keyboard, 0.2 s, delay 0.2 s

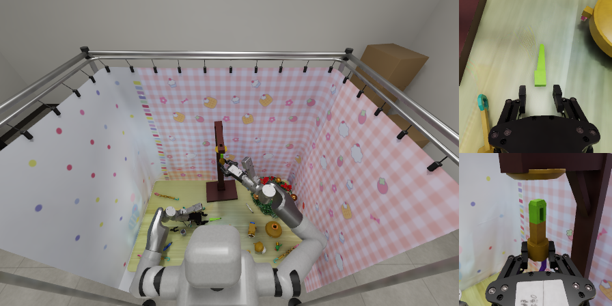R -27 681 579, -78 -12 62, 62 1 78, 26. L -145 1132 500, 76 62 20, 26 1 -97, 36. Camera 1173, 1 72 69, 100 -1 0

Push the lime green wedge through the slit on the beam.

R> x11 L> d10 f10 w2 x5
